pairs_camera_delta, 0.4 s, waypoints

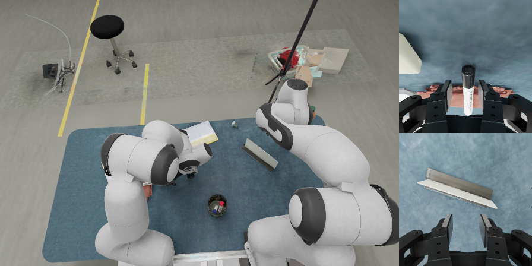R 336 4 1086, 2 52 86, 91 35 -23, 32. L -198 236 1221, -73 50 48, 23 83 -51, 32. Camera 1192, -2 -52 -85

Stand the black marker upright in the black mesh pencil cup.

R: position x=+0 y=+0 z=+0 rotation rx=+0.1 ry=+0.0 rz=+0.0 grip=+1 | L: position x=-1 y=+7 z=+2 rotation rx=+0.4 ry=+1.2 rz=-1.2 grip=-1
